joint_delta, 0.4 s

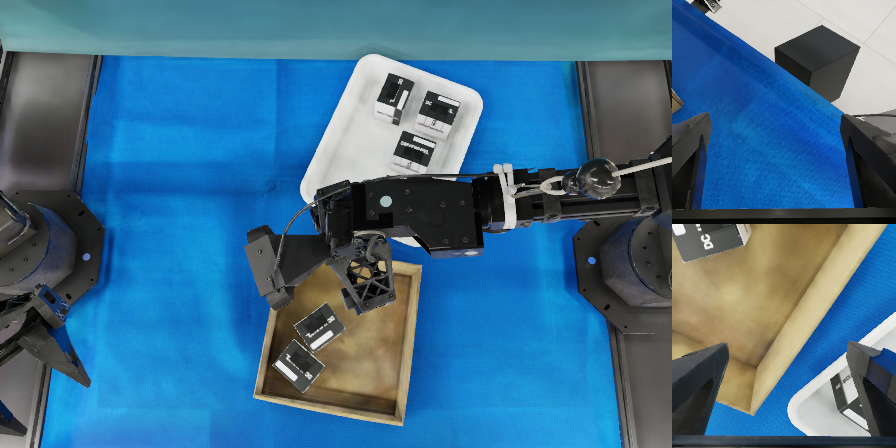R joints 2 19 -5 1 74 -20, -24 -12 145, -1 6 -100, 93 36 1, 65. L joints -50 -55 59 0 30 0, -198 298 246, -63 -54 -56, -65 76 -1, 70. Camera -161 6 800, 28 0 -96, 2 -100 1

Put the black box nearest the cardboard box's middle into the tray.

R583622390491516449501
